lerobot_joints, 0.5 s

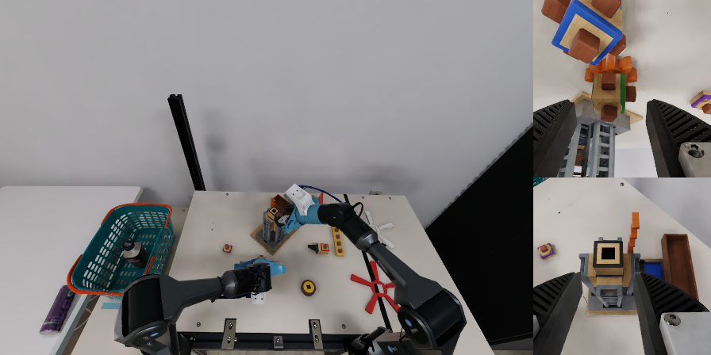R joints 25 85 -74 22 42 -32, 358 -39 217, 48 52 -71, 74 -68 0, 47. L joints -65 93 -56 35 51 97, 242 37 72, 50 0 -87, 2 100 1, 59. Camera -87 36 853, 70 -2 -71, 1 -100 3
{"right_j1.pos": 25.1, "right_j2.pos": 85.1, "right_j3.pos": -74.0, "right_j4.pos": 21.8, "right_j5.pos": 42.1, "right_j6.pos": -31.7, "right_grip.pos": 49, "left_j1.pos": -65.2, "left_j2.pos": 92.6, "left_j3.pos": -56.4, "left_j4.pos": 35.2, "left_j5.pos": 51.0, "left_j6.pos": 96.6, "left_grip.pos": 62}

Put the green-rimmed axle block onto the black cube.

{"right_j1.pos": 25.1, "right_j2.pos": 85.1, "right_j3.pos": -74.0, "right_j4.pos": 21.8, "right_j5.pos": 42.1, "right_j6.pos": -31.7, "right_grip.pos": 50, "left_j1.pos": -62.8, "left_j2.pos": 95.0, "left_j3.pos": -53.5, "left_j4.pos": 37.8, "left_j5.pos": 45.2, "left_j6.pos": 94.4, "left_grip.pos": 62}
